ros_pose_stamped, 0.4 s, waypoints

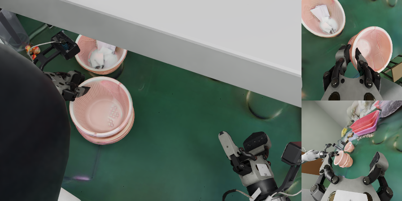R 397 -211 256, 72 69 -7, 46 -56 -69, 121. L 358 169 160, 51 -39 -77, -29 -92 28, 12. Camera 155 -126 949, 30 15 -94, 45 -89 0
right_pose: {position: {x: 0.3971, y: -0.2110, z: 0.2562}, orientation: {x: -0.733, y: -0.001, z: -0.492, w: 0.470}}
right_gripper: {position: 0.1206}
left_pose: {position: {x: 0.3579, y: 0.1693, z: 0.1598}, orientation: {x: 0.935, y: -0.097, z: 0.291, w: 0.180}}
left_gripper: {position: 0.0116}

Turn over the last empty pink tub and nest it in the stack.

right_pose: {position: {x: 0.3971, y: -0.2111, z: 0.2558}, orientation: {x: -0.730, y: 0.000, z: -0.494, w: 0.472}}
left_pose: {position: {x: 0.3570, y: 0.1688, z: 0.1329}, orientation: {x: 0.934, y: -0.096, z: 0.290, w: 0.183}}
left_gripper: {position: 0.0423}
